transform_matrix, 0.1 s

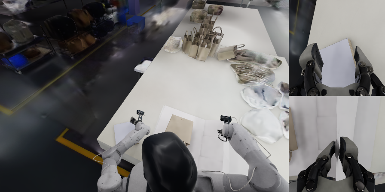R 314 -559 292, 35 -35 -87, -40 -89 19, 8. L 595 130 98, 74 31 -60, -7 -85 -53, 69. Camera -87 78 1230, 66 -4 -75, -7 -100 0
right matrix: 0.847 -0.403 0.346 0.314 -0.284 -0.894 -0.345 -0.559 0.449 0.194 -0.872 0.292; gripper: 0.008
left matrix: 0.670 -0.066 0.739 0.595 -0.430 -0.847 0.314 0.130 0.605 -0.528 -0.596 0.098; gripper: 0.069

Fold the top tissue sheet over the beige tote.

right matrix: 0.816 -0.405 0.414 0.342 -0.330 -0.912 -0.241 -0.508 0.475 0.060 -0.878 0.305; gripper: 0.000
left matrix: 0.670 -0.067 0.740 0.594 -0.431 -0.846 0.313 0.130 0.605 -0.528 -0.596 0.098
